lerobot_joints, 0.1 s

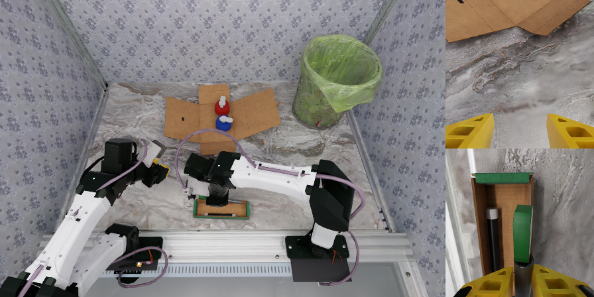R joints 65 104 80 -59 -3 -21, 141 28 91, 1 13 -99, 100 -6 1, 13. L joints -11 49 38 -38 18 19, 237 210 147, 55 -41 -73, -59 -81 1, 40. Camera -112 -1 853, 50 0 -87, 0 -100 -1
{"right_j1.pos": 65.4, "right_j2.pos": 103.6, "right_j3.pos": 80.3, "right_j4.pos": -59.2, "right_j5.pos": -2.6, "right_j6.pos": -20.9, "right_grip.pos": 14, "left_j1.pos": -10.5, "left_j2.pos": 48.7, "left_j3.pos": 37.5, "left_j4.pos": -38.3, "left_j5.pos": 18.3, "left_j6.pos": 18.7, "left_grip.pos": 43}

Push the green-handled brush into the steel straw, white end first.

{"right_j1.pos": 67.0, "right_j2.pos": 106.9, "right_j3.pos": 83.6, "right_j4.pos": -64.0, "right_j5.pos": -1.4, "right_j6.pos": -19.0, "right_grip.pos": 0, "left_j1.pos": -10.8, "left_j2.pos": 49.4, "left_j3.pos": 37.9, "left_j4.pos": -37.8, "left_j5.pos": 17.7, "left_j6.pos": 18.5, "left_grip.pos": 43}
